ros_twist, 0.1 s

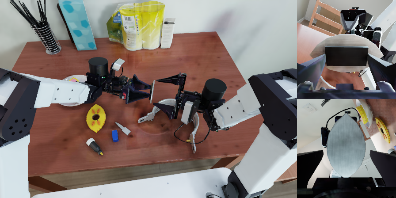R 330 -110 158, 38 92 -1, -44 17 -88, 87. L 341 -76 159, -24 -97 -7, -86 19 47, 72. Camera -35 -37 623, 59 -6 -80, -11 -99 0

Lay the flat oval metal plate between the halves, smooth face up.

right_twist: {linear: {x: 0.005, y: 0.017, z: 0.002}, angular: {x: 0.00, y: 0.00, z: 0.00}}
right_gripper: {position: 0.088}
left_twist: {linear: {x: 0.000, y: 0.000, z: 0.000}, angular: {x: 0.00, y: 0.00, z: 0.00}}
left_gripper: {position: 0.030}
